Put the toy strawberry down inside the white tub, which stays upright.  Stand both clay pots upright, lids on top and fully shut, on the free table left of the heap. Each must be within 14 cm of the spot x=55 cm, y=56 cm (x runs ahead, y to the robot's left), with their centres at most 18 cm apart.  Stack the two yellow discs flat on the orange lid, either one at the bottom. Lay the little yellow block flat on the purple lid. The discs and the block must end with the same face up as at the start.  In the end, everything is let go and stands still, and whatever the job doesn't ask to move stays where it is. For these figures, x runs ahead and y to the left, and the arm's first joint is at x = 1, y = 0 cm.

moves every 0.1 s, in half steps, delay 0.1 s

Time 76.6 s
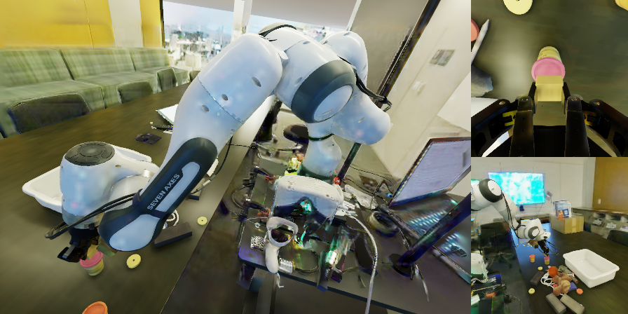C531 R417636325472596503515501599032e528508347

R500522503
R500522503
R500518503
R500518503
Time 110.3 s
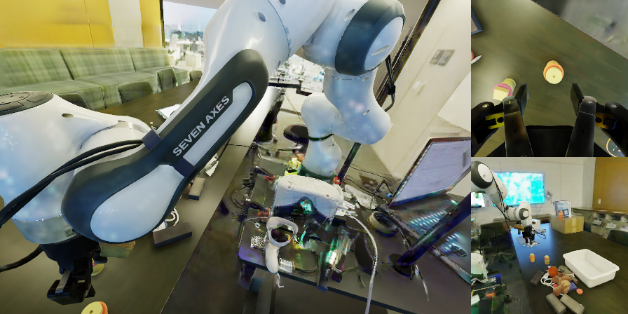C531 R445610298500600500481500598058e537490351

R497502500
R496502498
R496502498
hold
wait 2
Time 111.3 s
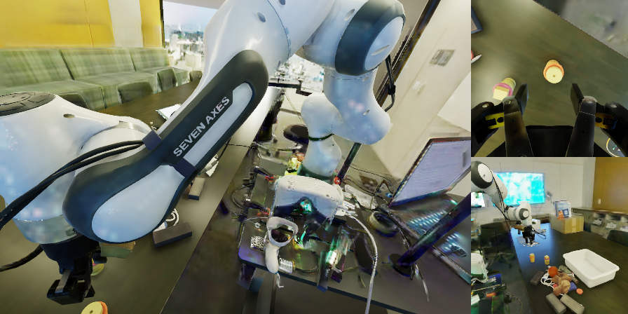C531 R444610298499600499481501598058e537490351

hold
hold
hold
hold
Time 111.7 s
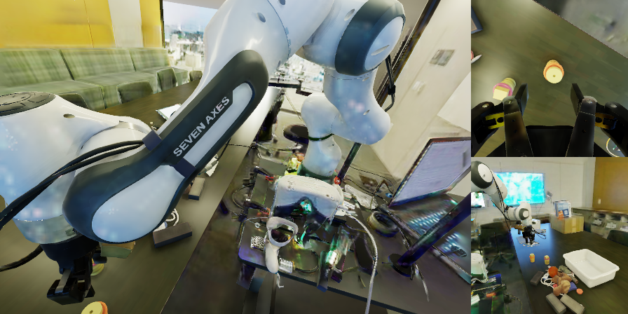C531 R444610298499600499481501598058e537490351

hold
hold
hold
hold
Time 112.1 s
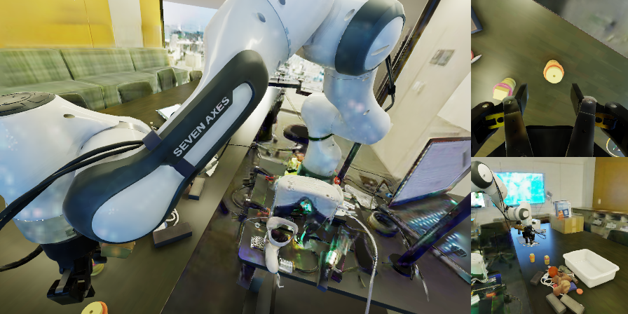C531 R444610298499600499481501598058e537490351

done
